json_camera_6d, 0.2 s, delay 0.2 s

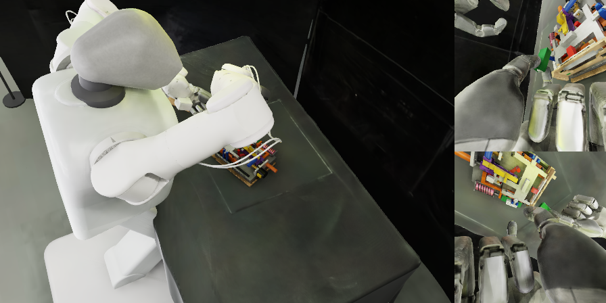R 62 -116 1361, -4 69 73, -86 35 -37, 24, tips -48 -79 197, -45 -109 197, -27 -77 97, -8 -80 92, 11 -86 81. L -4 -123 1451, 77 62 -16, -2 26 96, 11, tips -43 83 192, -45 103 191, -27 78 98, -5 79 94, 13 85 84. Camera 1223, 1 -61 -80
{"right": {"position": [0.062, -0.116, 1.361], "rotation": [0.509, 0.639, -0.576, -0.860, 0.348, -0.373], "gripper": 0.024, "thumb": [-0.048, -0.079, 0.197], "index": [-0.045, -0.109, 0.197], "middle": [-0.027, -0.077, 0.097], "ring": [-0.008, -0.080, 0.092], "little": [0.011, -0.086, 0.081]}, "left": {"position": [-0.004, -0.123, 1.451], "rotation": [-0.643, 0.736, -0.212, -0.017, 0.263, 0.965], "gripper": 0.011, "thumb": [-0.043, 0.083, 0.192], "index": [-0.045, 0.103, 0.191], "middle": [-0.027, 0.078, 0.098], "ring": [-0.005, 0.079, 0.094], "little": [0.013, 0.085, 0.084]}}

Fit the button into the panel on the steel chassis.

{"right": {"position": [0.062, -0.116, 1.361], "rotation": [0.510, 0.639, -0.576, -0.859, 0.349, -0.374], "gripper": 0.027, "thumb": [-0.048, -0.080, 0.197], "index": [-0.044, -0.109, 0.196], "middle": [-0.027, -0.077, 0.097], "ring": [-0.008, -0.079, 0.092], "little": [0.011, -0.086, 0.081]}, "left": {"position": [-0.049, -0.089, 1.479], "rotation": [-0.453, 0.717, -0.530, -0.082, 0.558, 0.826], "gripper": 0.000, "thumb": [-0.043, 0.083, 0.192], "index": [-0.045, 0.103, 0.191], "middle": [-0.027, 0.078, 0.098], "ring": [-0.005, 0.079, 0.094], "little": [0.013, 0.085, 0.084]}}
